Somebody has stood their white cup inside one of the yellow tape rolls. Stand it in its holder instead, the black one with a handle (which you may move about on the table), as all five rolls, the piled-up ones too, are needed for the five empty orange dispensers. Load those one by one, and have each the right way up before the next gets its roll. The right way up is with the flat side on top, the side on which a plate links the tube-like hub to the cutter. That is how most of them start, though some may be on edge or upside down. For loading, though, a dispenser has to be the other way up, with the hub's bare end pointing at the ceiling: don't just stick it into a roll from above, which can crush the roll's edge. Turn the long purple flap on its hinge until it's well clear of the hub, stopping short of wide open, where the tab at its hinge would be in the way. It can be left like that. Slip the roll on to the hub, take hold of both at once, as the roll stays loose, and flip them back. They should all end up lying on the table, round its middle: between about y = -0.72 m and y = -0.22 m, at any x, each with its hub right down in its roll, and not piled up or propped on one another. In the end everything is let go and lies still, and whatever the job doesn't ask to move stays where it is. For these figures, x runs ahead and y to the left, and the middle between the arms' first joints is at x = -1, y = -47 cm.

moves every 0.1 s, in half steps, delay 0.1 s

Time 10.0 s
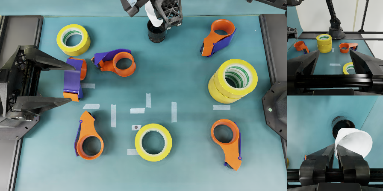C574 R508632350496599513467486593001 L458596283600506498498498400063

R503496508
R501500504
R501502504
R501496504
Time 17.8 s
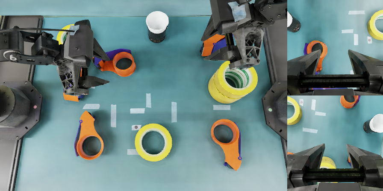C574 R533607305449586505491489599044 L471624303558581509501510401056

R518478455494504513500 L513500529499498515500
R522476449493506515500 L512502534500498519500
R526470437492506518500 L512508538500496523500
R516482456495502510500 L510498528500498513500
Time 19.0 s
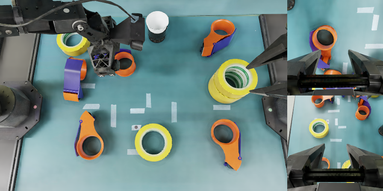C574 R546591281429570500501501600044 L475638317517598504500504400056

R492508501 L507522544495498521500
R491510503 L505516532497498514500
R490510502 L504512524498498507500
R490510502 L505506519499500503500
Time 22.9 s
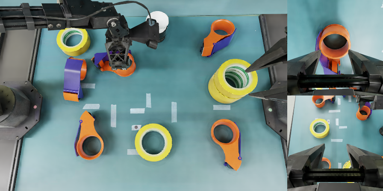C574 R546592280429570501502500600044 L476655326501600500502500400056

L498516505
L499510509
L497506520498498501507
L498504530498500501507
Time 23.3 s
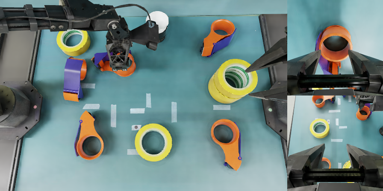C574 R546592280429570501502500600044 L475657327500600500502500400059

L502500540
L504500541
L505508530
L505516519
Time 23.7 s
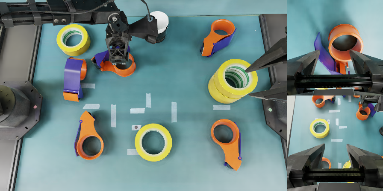C574 R546592280429570501502500600044 L474658333500600499502499400062

L507516512
L509514507
L506514504
L506514504
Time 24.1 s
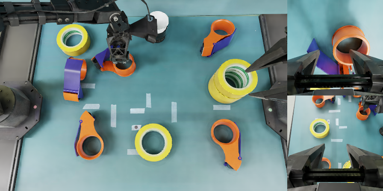C574 R546592280429570501502500600044 L475661335500600499502499400062

L503512503
L502514499
L500514500
L498512501
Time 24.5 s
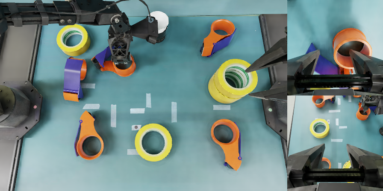C574 R546592280429570501502500600044 L476663335500600500502500400062

L497508499
L498504501
L498504501
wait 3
L497502499500500500483
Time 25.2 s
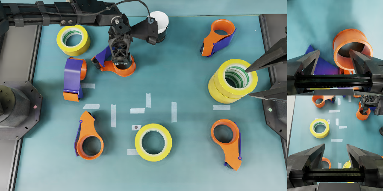C574 R546592280429570501502500600044 L475664335500600500502500400062

L497502499500500500483
L497502499501500502491
hold
hold
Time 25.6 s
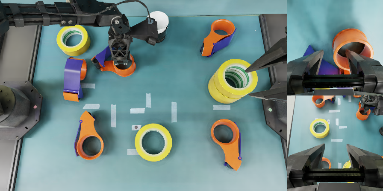C574 R546592280429570501502500600044 L475664335500600500502500400046

hold
L501482497
L502466499
L488436509501502497500
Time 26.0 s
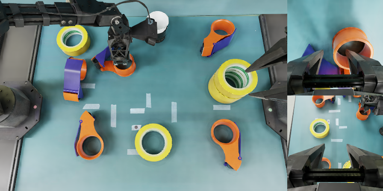C574 R546592280429570501502500600044 L474664335498600499502499400046

L477408519502506493500
L450404531504510492500
L426414537504514492500
L416438533504514494500
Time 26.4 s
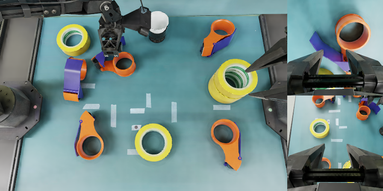C574 R546592280429570501502500600044 L467650339500600500495500400046

L418456526503514497500
L423468517503514497500
L424474513502514499500
L419480510502514499500
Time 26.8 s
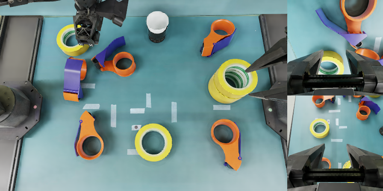C574 R546592280429570501502500600044 L454644342502600501487501401046

L420486508500514500500
L417494505500514500500
L417502500499516503500
L423504498499514503500
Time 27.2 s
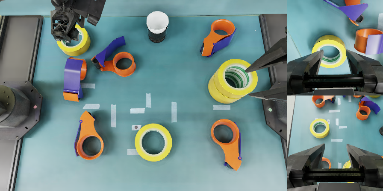C574 R546592280429570501502500600044 L440642344501600501477502403046

L430516495499514503500
L440526494498512501500
L450530492498510501500
L466522493498506501500
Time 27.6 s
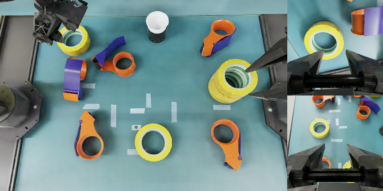C574 R546592280429570501502500600044 L426645343500600500468500405046

L482522496
L488526496
L490528497
L492526496496502501500
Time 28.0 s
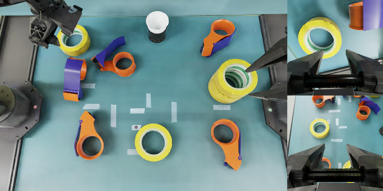C574 R546592280429570501502500600044 L424648343500600501467501406046

L494524496
L494518496
L497518497
L499520498
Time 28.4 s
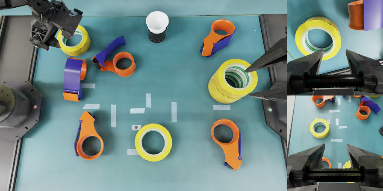C574 R546592280429570501502500600044 L423651343500600500466500406046

L497526497
L499518498
L497512499
L497510497
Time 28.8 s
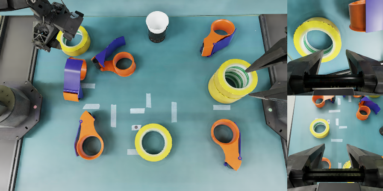C574 R546592280429570501502500600044 L423653343500600500466500406046

L499508496
L499508496
L499508496
L499508496
L499508496
L499508496
L499504498
hold
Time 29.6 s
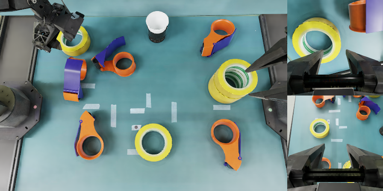C574 R546592280429570501502500600044 L423654343500600499466499406046

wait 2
L494522496
L491544493
L494552494
L497548497
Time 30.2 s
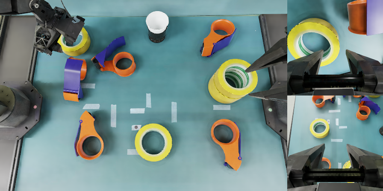C574 R546592280429570501502500600044 L422660342500600499466499406046

L497538499
L497532499
L498518501502500499460
L500508500502500499460
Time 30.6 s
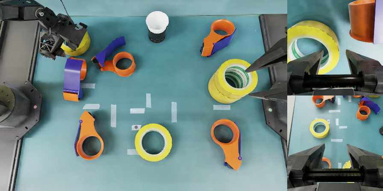C574 R546592280429570501502500600044 L422665342500600499466499406039

L500502500500500500469
L499500498500500500481
L499500498500500500481
L500500500500500500481
L500484500
L500466500
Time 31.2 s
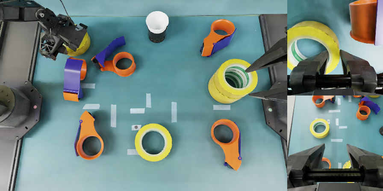C574 R546592280429570501502500600044 L422665342500600499466499406020

L503432503
L508404510
L525388510509500497490
L540386505512500498490
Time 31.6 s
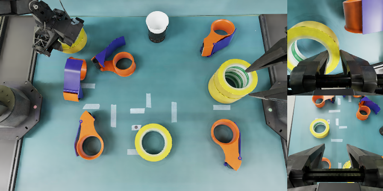C574 R546592280429570501502500600044 L421656341498600497466497406020

L575398494516498496490
L599412485518500498490
L603436478518500498490
L596454476518500496490
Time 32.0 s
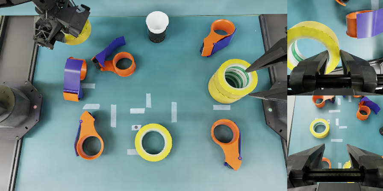C574 R546592280429570501502500600044 L432641339498600504468504405020

L587468475514500497490
L560478485510500498490
L559484481510500498490
L567486474512498498490
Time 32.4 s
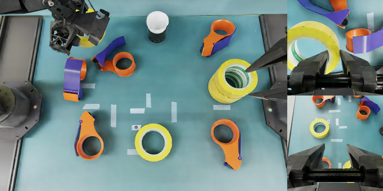C574 R546592280429570501502500600044 L445638334498599510468509406020

L580486463512498498490
L562486471509502497490
L559492470508502497490
L562498465508498499490
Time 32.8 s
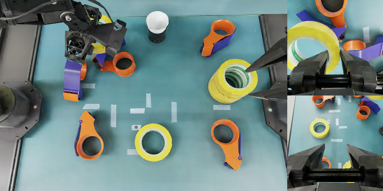C574 R546592280429570501502500600044 L455638328496599515469513406020

L571502455510498498490
L555498463508502497490
L549504465508500497490
L545508471510498498490
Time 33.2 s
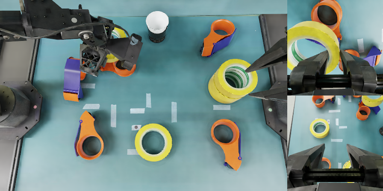C574 R546592280429570501502500600044 L463641320494598517470515406020

L547512466508498499490
L541502472508502497490
L533502480507502495490
L525504487507500495490
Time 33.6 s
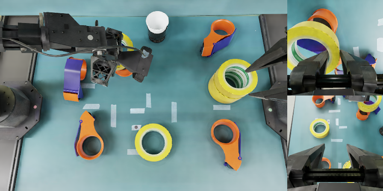C574 R546592280429570501502500600044 L468645315491598520470517406020

L526506489505500496490
L523504487504500494490
L522500490504500494490
L521494493504500494490
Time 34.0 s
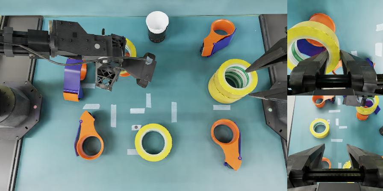C574 R546592280429570501502500600044 L470649314491597521471517406020

L516496496504500494490
L517498500504500494490
L515502499504500494490
L512498498502502495490
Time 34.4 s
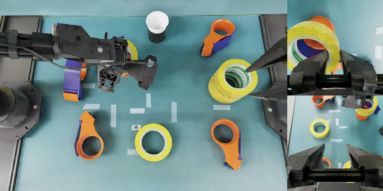C574 R546592280429570501502500600044 L471650313491597522471518406020

L510494498502502495490
L508492497
L506492498
L506490498
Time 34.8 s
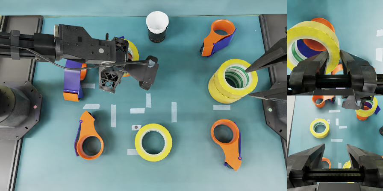C574 R546592280429570501502500600044 L471651313492597522471519406020

L506490498
L506490498
L506490500
L508490497
L508490497
L508490497
L506490498
L508490497
L506490498
L506490500
L506490500
L508504497504502494490
L511518494505504492490
L509522495504504494490
L507520495
L503516501
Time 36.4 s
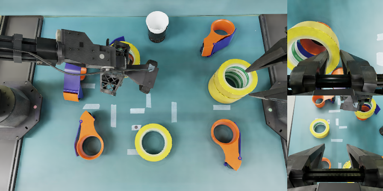C574 R546592280429570501502500600044 L472655312495597523470521407020

L503512503
L501508508
L500504511
L498502513497498497490
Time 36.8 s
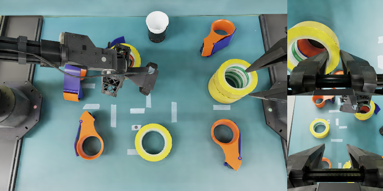C574 R546592280429570501502500600044 L472657312495597523469521407020

L499498515494498496490
L499496515485498495490
L500494513478500493490
L502492510475498490490
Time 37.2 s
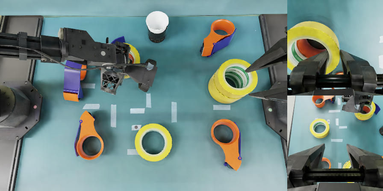C574 R546592280429570501502500600044 L472659314496598517469515406020

L501488508474498488490
L505486507479496489490
L505488507486498490490
L506486504494498494490
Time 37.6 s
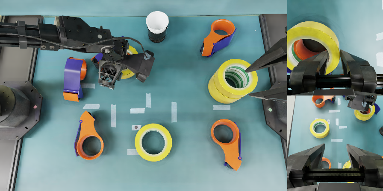C574 R546592280429570501502500600044 L471659315499600502470502405020

L505486502
L505486502
L506486504
L506486504
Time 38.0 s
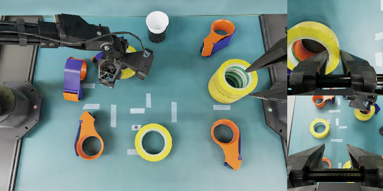C574 R546592280429570501502500600044 L471659315499600500470500405020

L504486505
L506486504
L506488504
L506488504
L506488504
L506488504
L506488504
L506488504
L506488504
L506488504
L506488504501500496531
L506490504501500496531
L505494502501500497525
L505496502501500497506
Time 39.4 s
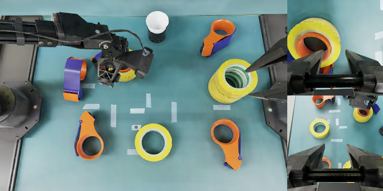C574 R546592280429570501502500600044 L471658315500600500470500405047

L505496502
L505496502
L504496501
L506514504499504498500
L504534505500506500500
L501542504
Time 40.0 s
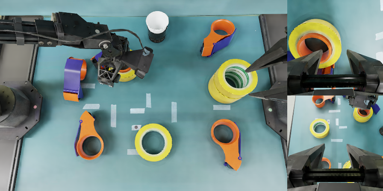C574 R546592280429570501502500600044 L472659316502600500468501405050

L496544501
L493532498498502505460
L491522499498502505460
L491516499499500504464
